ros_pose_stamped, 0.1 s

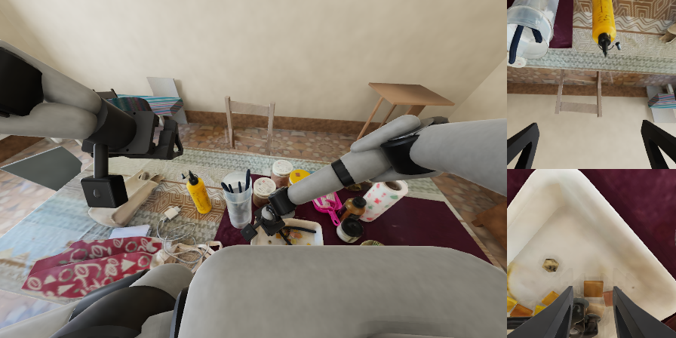R 329 4 33, 0 0 -100, 81 59 0, 33. L 314 254 443, 55 -5 -84, 5 100 -3, 89. Base. Camera 63 59 649, 69 0 -72, 1 -100 0
right_pose: {position: {x: 0.3294, y: 0.0039, z: 0.0327}, orientation: {x: -0.453, y: -0.892, z: -0.001, w: 0.003}}
right_gripper: {position: 0.0335}
left_pose: {position: {x: 0.3138, y: 0.2537, z: 0.4426}, orientation: {x: 0.022, y: 0.958, z: -0.020, w: 0.286}}
left_gripper: {position: 0.0893}
base: {forward: 0.0000, left: 0.0000, turn_left: 0.000}

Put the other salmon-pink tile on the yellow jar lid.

right_pose: {position: {x: 0.3282, y: 0.0064, z: 0.0263}, orientation: {x: -0.454, y: -0.891, z: -0.003, w: 0.004}}
right_gripper: {position: 0.0350}
left_pose: {position: {x: 0.3138, y: 0.2537, z: 0.4425}, orientation: {x: 0.021, y: 0.958, z: -0.020, w: 0.286}}
base: {forward: -0.0001, left: 0.0000, turn_left: 0.000}
